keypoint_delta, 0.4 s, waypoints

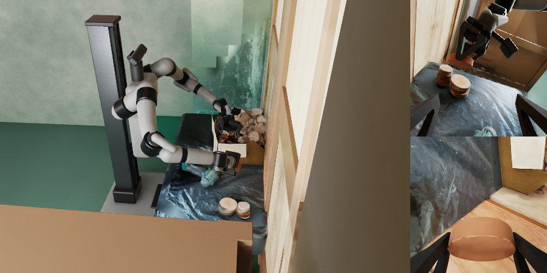R 139 1107 1368, 30 73 61, 26 -68 69, 61. L 124 1049 1555, -7 7 -99, -94 -34 4, 79. Camera 1311, 0 56 83, 100 0 0

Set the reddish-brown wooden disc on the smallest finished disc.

R519514465510512405492574431 L500500501500499499500499500
